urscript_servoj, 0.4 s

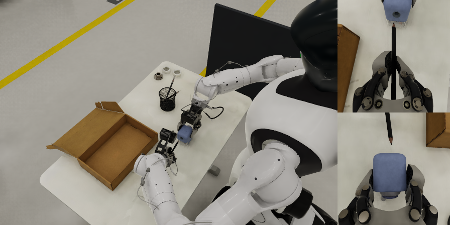R joints -49 -54 24 -87 -49 -42 29, 395 -16 53, 0 73 -68, 100 -1 -1, 62. L joints 49 -35 -21 -94 46 -43 -16, 389 123 67, 8 -74 -67, -99 -11 0, 7. Camera 47 666 1126, 35 -54 -77, -84 -54 0
servoj([-0.8534, -0.9475, 0.4225, -1.5122, -0.8548, -0.7320, 0.4980]) # right
rq_move(130) # right
servoj([0.8475, -0.6029, -0.3722, -1.6338, 0.8101, -0.7481, -0.2859]) # left
rq_move(241) # left

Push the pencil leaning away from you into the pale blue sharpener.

servoj([-0.8372, -0.9399, 0.3984, -1.5121, -0.8449, -0.7213, 0.4842]) # right
rq_move(214) # right
servoj([0.8291, -0.6131, -0.3467, -1.6332, 0.8049, -0.7338, -0.2831]) # left
rq_move(255) # left
